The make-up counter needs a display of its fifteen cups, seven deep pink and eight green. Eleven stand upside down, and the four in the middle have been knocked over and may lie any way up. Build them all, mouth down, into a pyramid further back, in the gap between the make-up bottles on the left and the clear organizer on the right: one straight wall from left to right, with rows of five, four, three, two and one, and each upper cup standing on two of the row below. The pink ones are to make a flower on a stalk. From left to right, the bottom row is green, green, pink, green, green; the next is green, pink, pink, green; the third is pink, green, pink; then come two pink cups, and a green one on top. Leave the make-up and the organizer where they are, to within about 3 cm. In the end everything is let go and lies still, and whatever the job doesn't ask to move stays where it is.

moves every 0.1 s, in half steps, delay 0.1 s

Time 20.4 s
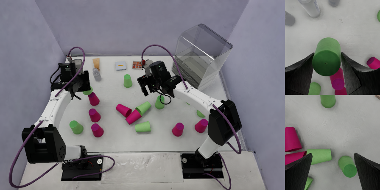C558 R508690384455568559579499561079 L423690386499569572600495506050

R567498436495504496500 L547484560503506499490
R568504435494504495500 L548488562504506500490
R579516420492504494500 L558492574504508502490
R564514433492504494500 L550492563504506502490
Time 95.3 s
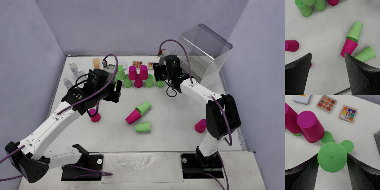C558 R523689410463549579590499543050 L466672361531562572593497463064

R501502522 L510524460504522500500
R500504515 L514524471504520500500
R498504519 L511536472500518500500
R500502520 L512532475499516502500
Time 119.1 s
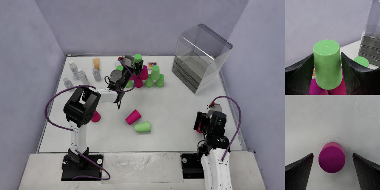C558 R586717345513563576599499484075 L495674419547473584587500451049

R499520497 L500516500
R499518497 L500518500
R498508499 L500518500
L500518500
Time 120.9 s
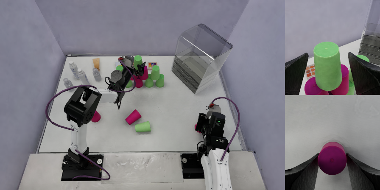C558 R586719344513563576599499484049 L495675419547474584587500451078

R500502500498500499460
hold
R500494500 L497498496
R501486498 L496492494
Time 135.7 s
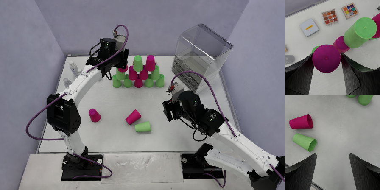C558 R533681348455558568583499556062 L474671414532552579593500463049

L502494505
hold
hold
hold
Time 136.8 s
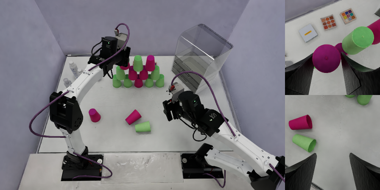C558 R533681349456558568584499555062 L476671418534550580592499462049

L500512509
L499514506
L498518504
L496522503
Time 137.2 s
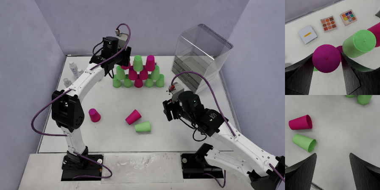C558 R533681349456558568584499555062 L477672420534548581592499462049

L496532500
L496540498
L495544496495498502490
L494546495492498503490
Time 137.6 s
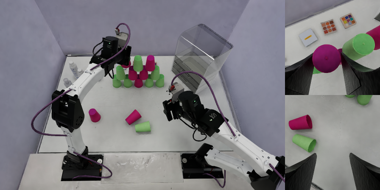C558 R533681349456558568584499555062 L477671421534546582592499462049

L494540495492498503490
L494534493495498502490
L494532493495498502490
L494532493495498502490
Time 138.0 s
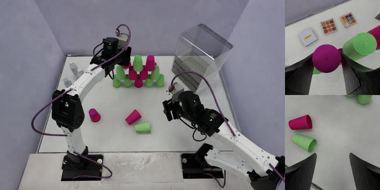C558 R533681349456558568584499555062 L477674421534546582592499462049

L493526492492498503490
L495512496
L496504498
L496504498
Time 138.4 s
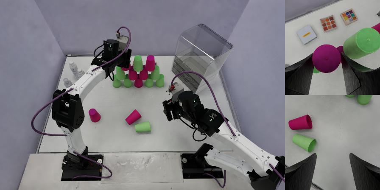C558 R533681349456558568584499555062 L477676420534548581592499462049

L496504498
L496504498
L496504498
L496504498
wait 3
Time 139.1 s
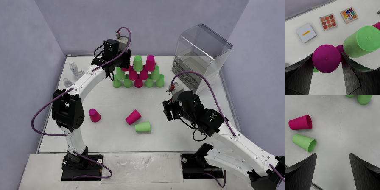C558 R533681349456558568584499555062 L477677420534550580592499462049

hold
L501496503
L501496503
L501496503
L499494502
L499492502
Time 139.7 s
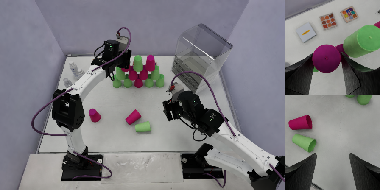C558 R533681349456558568584499555062 L477678420534550580592499462049

L501494503
L502494501503500499518
L502494501503500499518
L499496502503500499517
L499496502
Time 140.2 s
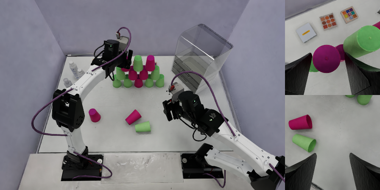C558 R533681349456558568584499555062 L477677420534550580592499462065

L500496500
L502496501
L502496501
R497500501499496497500 L499494497
R495500502501494494500 L498490495
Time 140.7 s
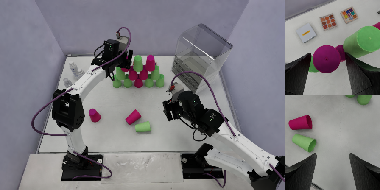C558 R533681349456558568583499555062 L477677420534550580592499462066

R485498504500486487500 L494484484
R478494505499478478500 L489474475
R468488507500468471500 L483460461
R459480507500460467500 L479446446
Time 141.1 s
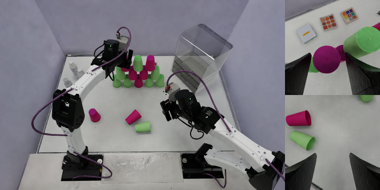C558 R531684350457563564580495559062 L477676420534549580592499462066

R457482507502456463500 L464438430
R458488505500454462500 L453440421
R462496502500454462500 L433466420494498504500
R464498501499454464500 L418492424490496507500
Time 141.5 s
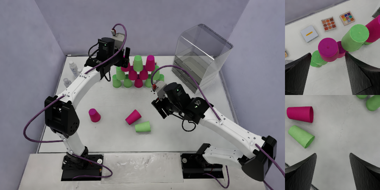C558 R523684352457571555566484573062 L474666413534545583593499462066

R472496498500462471500 L425512439489498506500
R471496500499462473500 L428526438486500507500
R470496499498460475500 L433528436489504506500
R471496500498464477500 L444528436489506506500
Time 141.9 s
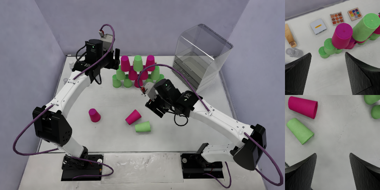C558 R518686353458578546550477584062 L461664406529546584595499468066

R468500498498462477500 L441522433491506505500
R467504496497460474500 L442520431494506504500
R469500495497464479500 L451526435494508504500
R467504496497462479500 L448532432493506506500
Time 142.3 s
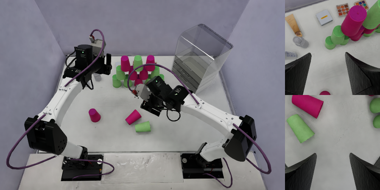C558 R512688354460584538533474591062 L451666399526548584596499471066

R467508496495460478500 L451532431494508504500
R469506495496464480500 L460536435494508504500
R465510495495460478500 L457538431494506504500
R465514490495458478500 L459540428494506504500
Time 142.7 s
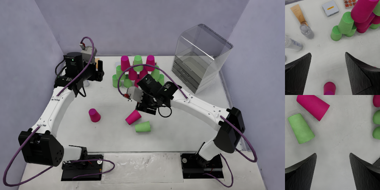C558 R507691355463588530516474595062 L442668391524549584596499473066

R469510490494462480500 L467542434494508504500
R466516488493460481500 L464544430495506502500
R468520487492458479500 L467550429495508502500
R470514488493462481500 L475552435495508502500
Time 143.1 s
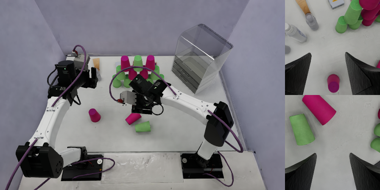C558 R501695355467592522497476597062 L434672383521549584597499476066

R467520487491458481500 L474554433495506502500
R468524483489456482500 L478554433496508503500
R473518483490460484500 L482554439496508500500
R468528479489456482500 L480558438497506501500
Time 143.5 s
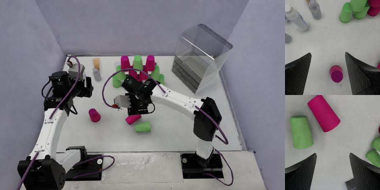C558 R495700355472595514479479595062 L428679374519550585598499479066

R467532476487454481500 L487560439497508501500
R471524478488460483500 L493556448496508500500
R473530477488460483500 L497548454497510501500
R481528474488462483500 L503542464498510499500
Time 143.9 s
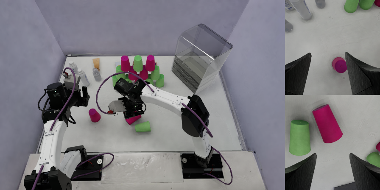C558 R489706354477597506461485591062 L423685366516550585598500481066

R479524475487462485500 L502548463496510498500
R485516475488470488500 L506538472496510498500
R492514474487474490500 L507530479498510499500
R498508477489478490500 L511528481497510501500
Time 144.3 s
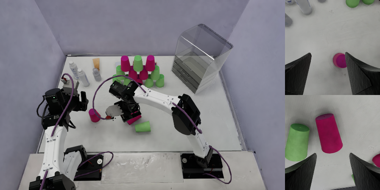C558 R485712353481598500448490585062 L422689362516550585598499482066

R495506478489478490500 L509530480497510501500
R493508477489480490500 L508528482497508501500
R494510475489480490500 L508526484498508499500
R500506476491484491500 L509526485496508498500
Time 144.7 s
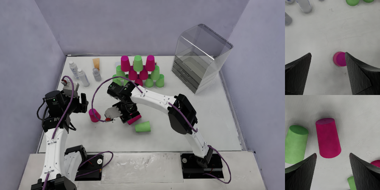C558 R482714353483599497441493581062 L422690360516549586598500482066

R500502476490484493500 L507526485496508498500
R500502476490484493500 L509524486498510499500
R499500478490486493500 L509526486496510498500
R503500479492488494500 L512524488498510499500
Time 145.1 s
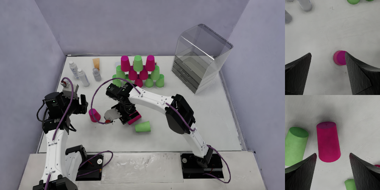C558 R481716352485599495437495577062 L421692359515549586599500483066

R506496478492492494500 L513518491498510499500
R507492479492494494500 L513518491498510499500
R507492479492494494500 L512516493496510498500
R507492479492494494500 L512518493496510500500
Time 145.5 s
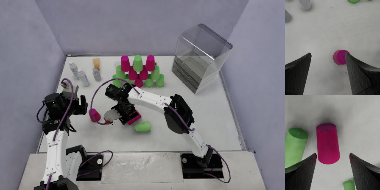C558 R481716352486599494435495576062 L421692359516549586598500482066

R508494482494496495500 L510516493496508500500
R509498486495498496500 L507514494496506500500
R508500493 L504510495
R504500497 L504506497
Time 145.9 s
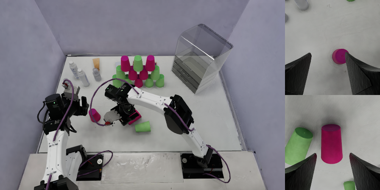C558 R482716350488599491434499575062 L422693358519550585598500479066

L502506496
L500506496
L500506496
L499506497
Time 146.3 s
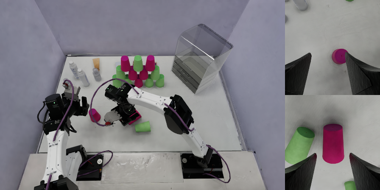C558 R482716349488599490434500575062 L422693358519550585598500478066

L499504497
hold
hold
hold
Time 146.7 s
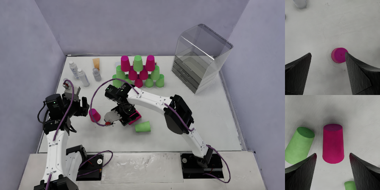C558 R482716349488599490434500575062 L423694358520551584598499478066

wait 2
R499510502
R502520501
R502538501
R504554500
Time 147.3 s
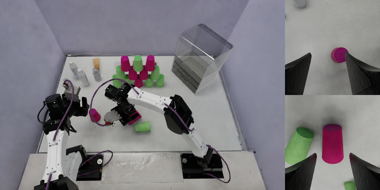C558 R482716349488599490434499575062 L422694358519551584598499478066

R504546500
R502546501
R498544504
R501546503
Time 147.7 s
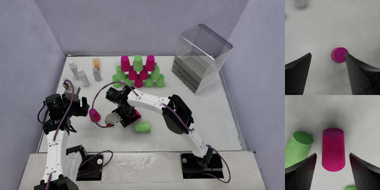C558 R482721349488599490434499575062 L422694358519551584598499478066

R502544501
R504540500
R504536500
R505532498
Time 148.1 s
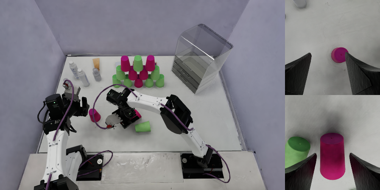C558 R482726349488599491434499575062 L422694358519551584598499478066

R505532498
R505532498
R505530498
R508528497
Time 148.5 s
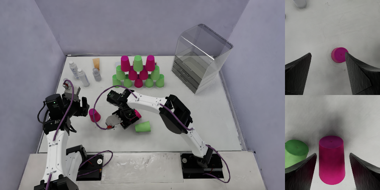C558 R481728350487599491434498575062 L422694358519551584598499478066

R508522497
R509520495
R508516497
R508516497
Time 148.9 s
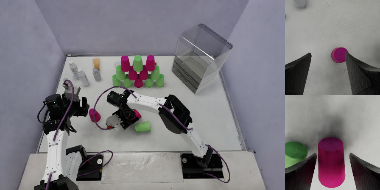C558 R481729350487599491434498575062 L422694358519551584598499478066

R509516495
R508512497
R504506500
hold
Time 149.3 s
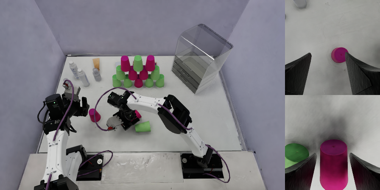C558 R483731349489599490434500575062 L422694358519551584598499478066

hold
hold
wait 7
R499498502500498500460
R499498502500498500460
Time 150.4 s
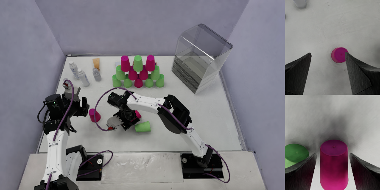C558 R482731349489599490434500575058 L422694358519551584598499478066

R499498502500500500460
R499498502500500500460
R497498501500500500460
R497498501500500500460
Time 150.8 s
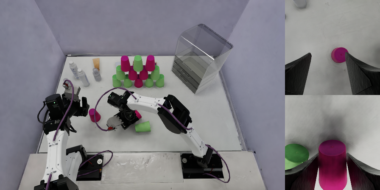C558 R482731349489599490434500575050 L422694358519551584598499478066

R500488504 L502502501
R505478509 L504504502
R512452521502504505490 L510512502502504501500
R519430531505508509490 L516522503501506498500
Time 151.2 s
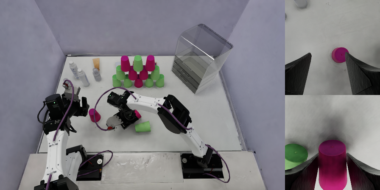C558 R482731350488599490434499575049 L422694358519551584598499479066

R520432529505508509490 L516522503501506498500
R510412540511516518490 L524538500499510497500
R499390546518522528490 L530546501499512497500
R492394540518520528490 L529544500498512499500
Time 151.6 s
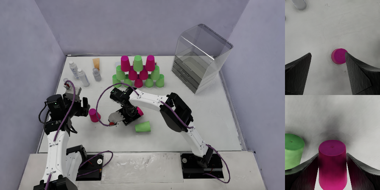C558 R485728354487599491438499578049 L423696358520550584597500477066

R491390549519528535490 L534546498498514499509
R488396554519532540490 L533546500499514497509
R486398558519538544490 L534550498499514497507
R486396558519540549490 L533550496496512498500
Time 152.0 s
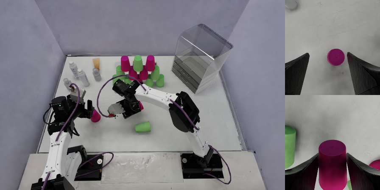C558 R484716361475597501448486584049 L427701358525550583596500471074

R484392554520540551490 L526538497498510499500
R479390554519538555490 L521530499499508497500
R475386553519536558490 L512526499
R475384553519536559490 L510524498
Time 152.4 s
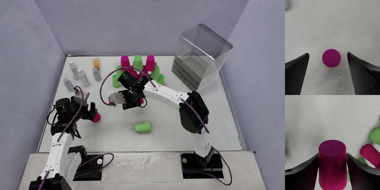C558 R483705369459590514467471590049 L430704358529550582594501467074

R479380550518536561490 L509522495
R478374547517534563490 L510522493495504497500
R481366546518532566490 L510524493495504497500
R483362545520530567490 L510522493495504497500
